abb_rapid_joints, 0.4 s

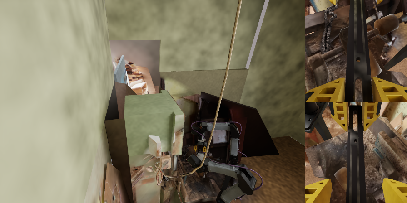R joints 14 101 84 -75 -50 -92, 275 -32 249, -20 74 -64, 97 26 0, 54. L joints -7 71 46 -39 48 55, 245 74 219, 20 -77 -60, -96 -26 1, 26. Camera 82 961 1201, 52 -73 -44, -81 -58 0
T_ROB_R: MoveAbsJ [14.0,100.6,83.6,-74.7,-49.9,-91.8], vmax, fine, tool0;
T_ROB_R: g_MoveTo 54.2;
T_ROB_L: MoveAbsJ [-7.4,71.0,46.2,-38.8,47.8,54.9], vmax, fine, tool0;
T_ROB_L: g_MoveTo 25.9;

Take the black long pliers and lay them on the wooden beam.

T_ROB_R: MoveAbsJ [13.6,101.1,76.6,-65.8,-54.5,-92.7], vmax, fine, tool0;
T_ROB_R: g_MoveTo 54.4;
T_ROB_L: g_MoveTo 0.0;
